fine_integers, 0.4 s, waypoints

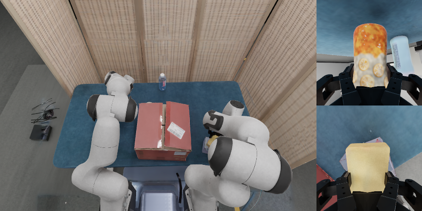R 278 -359 130, -15 11 -98, -62 -79 0, 53. L 457 357 109, -72 52 -45, -62 -78 9, 55. Camera -177 -25 1211, 55 2 -83, -1 -100 -2
27775,-35902,13007,-29032,9990,2825,5301,45711,35706,10894,-23036,8731,14665,5513

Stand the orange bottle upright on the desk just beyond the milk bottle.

26959,-35557,13321,-29067,9985,2610,1385,43041,35145,10731,-23384,6273,15185,1609
